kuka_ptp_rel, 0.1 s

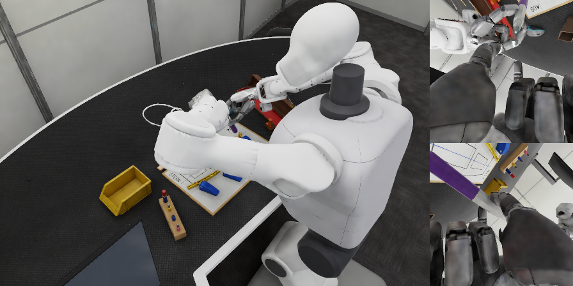R joints 79 -55 -5 104 -67 -6 -11, 440 -45 177, -7 69 -72, -100 -2 8, 18, tips -49 -83 194, -48 -110 195, -28 -79 95, -8 -80 88, 11 -87 81. L joints 130 -42 -47 115 -41 -24 -19, 444 9 283, -1 -63 -78, 100 4 -5, 37, tips -51 76 191, -50 123 192, -26 85 90, -5 87 85, 13 92 75. Camera -201 729 1111, 47 -50 -73, -73 -68 0

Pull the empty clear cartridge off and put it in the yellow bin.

R: GRIP(0.0)
L: GRIP(39.9)
